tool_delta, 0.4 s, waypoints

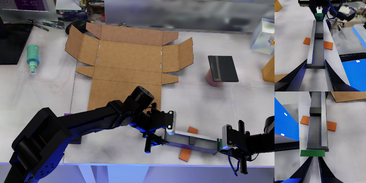R 346 836 281, -63 77 11, 16 -1 99, 11. L 160 816 317, 78 61 -13, -17 1 -99, 45. Camera 857, 6 86 51, 100 -7 0

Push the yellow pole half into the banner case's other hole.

R508499492500500502499 L498501501500499500455
